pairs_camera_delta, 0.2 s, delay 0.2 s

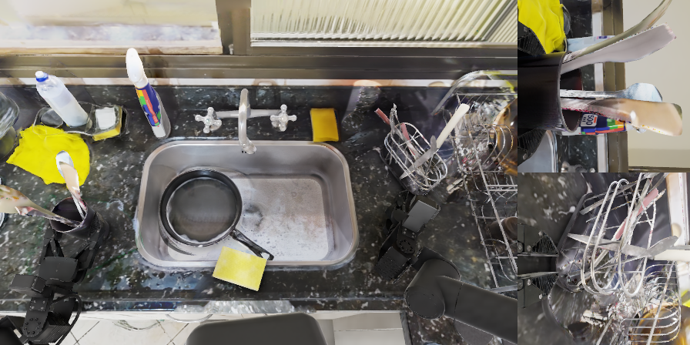R 413 71 897, 46 -48 75, 85 47 -22, 21. L -416 95 780, 7 -90 44, 100 7 0, 73. Camera 1015, 1 -44 -90

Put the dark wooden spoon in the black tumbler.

R: position x=-1 y=-2 z=+0 rotation rx=+0.1 ry=-0.2 rz=-0.1 grip=+1 | L: position x=+0 y=+0 z=+0 grip=-19
